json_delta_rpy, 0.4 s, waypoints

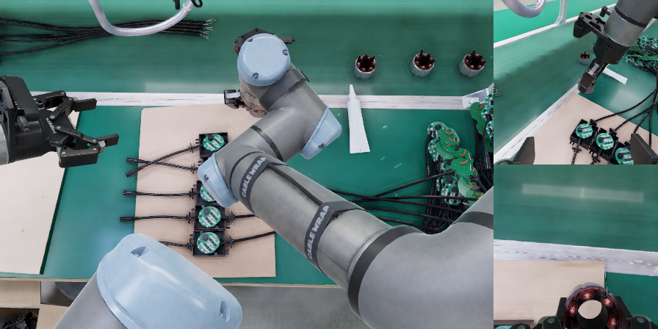R 534 -2 83, 26 2 -97, 9 -100 0, 47. L 419 258 242, 43 -74 -51, -81 -57 14, 88. Camera 78 -7 973, 34 3 -94, 2 -100 -2

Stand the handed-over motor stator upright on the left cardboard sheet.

{"right": {"position": {"x": -82.4, "y": 84.7, "z": 7.3}, "rotation": {"roll": -0.1, "pitch": -0.1, "yaw": 0.0}, "grip": 0.09}, "left": {"position": {"x": 22.5, "y": -63.0, "z": -124.4}, "rotation": {"roll": -9.0, "pitch": -15.6, "yaw": -27.2}}}
